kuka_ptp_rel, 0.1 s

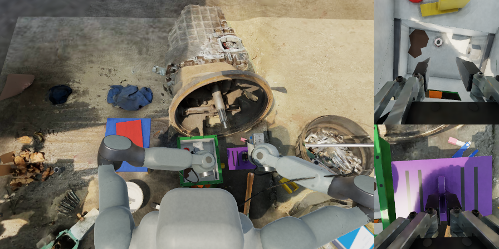R joints 0 26 -69 111 120 -25 47, 399 -248 220, 26 5 -97, 7 -100 -4, 8. L joints 0 -75 79 -91 -144 -15 -68, 367 -26 147, 18 3 -98, 25 -97 1, 39. Camera 7 17 1583, 38 1 -93, 2 -100 -1

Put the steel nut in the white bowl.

R: GRIP(0.0)
L: PTP_REL {A1 0.24, A2 0.01, A3 0.00, A4 0.22, A5 0.09, A6 -0.27, A7 0.07}
L: GRIP(40.0)
